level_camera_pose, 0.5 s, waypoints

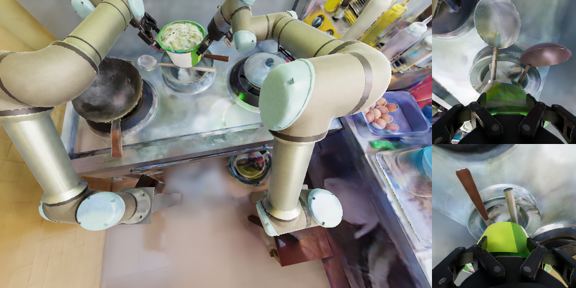R -80 553 683, -57 80 19, -39 -6 -92, 88. L -284 549 728, 58 81 -3, -2 5 100, 88. Camera 740, -1 95 31, 100 1 0
R480638421443580519461494408088 L429637432558581497498505600088

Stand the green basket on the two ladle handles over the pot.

R497630408443580519461494408088 L411626421558582497498505600088
